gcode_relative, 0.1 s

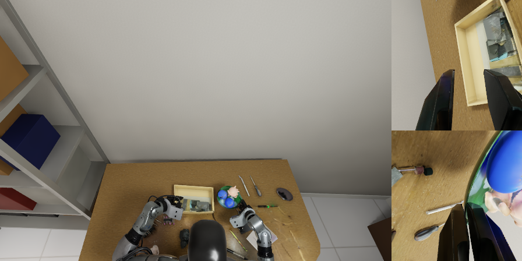R 301 -168 119, 67 22 -71, 52 53 67, 2. L 272 127 199, 47 -62 -63, -70 18 -69, 26. Camera -64 45 1123, 64 3 -76, 6 -100 1

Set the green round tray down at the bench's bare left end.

T1 G91 G1 X3.4 Y9.9 Z-0.9 A0.0 B0.1 C0.8 S0.0
T2 G91 G1 X4.4 Y-5.5 Z-1.0 A1.8 B-1.0 C-2.5 S19.1
